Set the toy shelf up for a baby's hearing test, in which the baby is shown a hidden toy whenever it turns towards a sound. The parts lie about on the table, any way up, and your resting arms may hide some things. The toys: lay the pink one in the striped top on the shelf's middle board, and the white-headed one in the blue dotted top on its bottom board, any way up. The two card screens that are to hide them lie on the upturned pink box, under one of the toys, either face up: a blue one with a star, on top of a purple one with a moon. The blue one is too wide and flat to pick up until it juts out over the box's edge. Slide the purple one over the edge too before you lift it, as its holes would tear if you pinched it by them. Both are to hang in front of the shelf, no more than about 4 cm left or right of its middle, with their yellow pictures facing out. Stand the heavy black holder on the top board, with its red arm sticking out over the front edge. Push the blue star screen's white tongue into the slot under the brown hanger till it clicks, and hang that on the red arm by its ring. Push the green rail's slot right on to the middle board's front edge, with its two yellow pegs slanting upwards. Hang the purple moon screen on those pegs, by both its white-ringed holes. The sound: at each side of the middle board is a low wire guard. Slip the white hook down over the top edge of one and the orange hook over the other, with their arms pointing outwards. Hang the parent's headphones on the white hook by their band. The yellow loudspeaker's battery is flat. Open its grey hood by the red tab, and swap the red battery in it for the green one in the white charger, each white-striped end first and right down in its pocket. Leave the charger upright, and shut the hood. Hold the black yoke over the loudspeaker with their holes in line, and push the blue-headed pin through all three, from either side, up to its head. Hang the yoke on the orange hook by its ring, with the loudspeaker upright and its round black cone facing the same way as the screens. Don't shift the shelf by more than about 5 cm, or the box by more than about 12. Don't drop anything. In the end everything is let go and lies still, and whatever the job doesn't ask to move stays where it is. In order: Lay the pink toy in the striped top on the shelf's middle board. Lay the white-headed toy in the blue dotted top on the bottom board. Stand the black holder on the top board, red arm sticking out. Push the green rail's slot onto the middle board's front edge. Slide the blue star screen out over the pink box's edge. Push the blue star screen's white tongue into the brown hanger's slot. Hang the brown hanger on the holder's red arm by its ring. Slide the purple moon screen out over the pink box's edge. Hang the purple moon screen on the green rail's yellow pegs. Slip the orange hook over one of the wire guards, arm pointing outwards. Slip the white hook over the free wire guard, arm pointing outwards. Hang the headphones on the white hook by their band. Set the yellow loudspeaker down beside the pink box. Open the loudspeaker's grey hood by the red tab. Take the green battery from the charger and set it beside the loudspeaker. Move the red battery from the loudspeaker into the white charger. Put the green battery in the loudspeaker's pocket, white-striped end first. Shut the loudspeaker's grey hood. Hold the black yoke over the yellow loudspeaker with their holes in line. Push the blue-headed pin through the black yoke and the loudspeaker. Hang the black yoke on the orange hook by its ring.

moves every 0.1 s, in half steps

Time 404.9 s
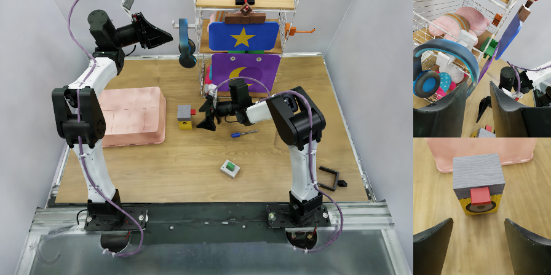C561 R490708382405530509511503599073 L471637420593491534527457414031

R556466493515526511500 L490570494503490530500
R558460495520528501500 L492570490505490530500
R564468493518532491500 L497572484504490532500
R567486485513532485500 L499570482505490530500
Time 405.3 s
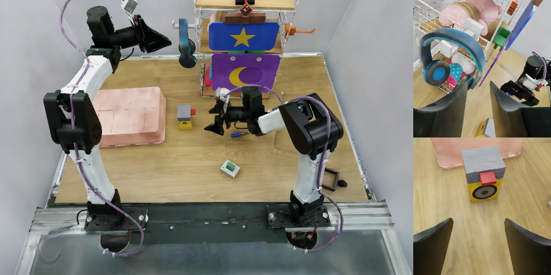C561 R497703378406528520520498598073 L469640420592500540537465414031

R575492484511534479500 L499566476506490532500
R581500482509534472500 L505564470510490535500
R581514478503532470500 L507564472508492534500
R587516472500532468509 L508566468510492535495
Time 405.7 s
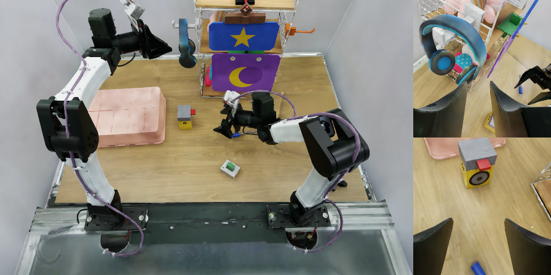C561 R508698373414535537535489593074 L469644416587511548549478416030

R592518470498530464509 L507566470510490537495
R590524468494528464507 L507570470508492534500
R594524465492528462500 L510566468510492535500
R596526461490528459500 L510566468512490535500
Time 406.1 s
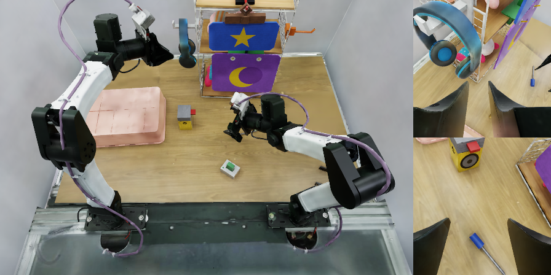C561 R518694369424544548544481588081 L471648411581521554557491418026

R594534457486526459500 L510566468510490535500
R598530453486526459500 L512564469512490535500
R600526453484524457500 L511560471514490537500
R598528455482522459500 L509564472512490535500
